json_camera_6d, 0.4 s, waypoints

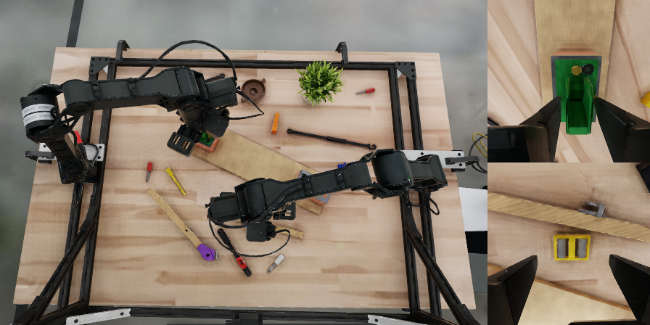R 34 122 857, 0 22 98, -100 -5 1, 71. L -120 -92 855, 0 22 97, -44 87 -20, 33. Camera 913, 0 -23 -97
{"right": {"position": [0.034, 0.122, 0.857], "rotation": [-0.052, 0.974, -0.220, -0.999, -0.050, 0.014], "gripper": 0.071}, "left": {"position": [-0.120, -0.092, 0.855], "rotation": [0.896, 0.432, -0.102, -0.443, 0.874, -0.200], "gripper": 0.033}}

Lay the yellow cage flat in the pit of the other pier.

{"right": {"position": [0.034, 0.122, 0.858], "rotation": [-0.063, 0.973, -0.220, -0.998, -0.062, 0.009], "gripper": 0.070}, "left": {"position": [-0.120, -0.095, 0.840], "rotation": [0.897, 0.429, -0.105, -0.441, 0.878, -0.186], "gripper": 0.038}}
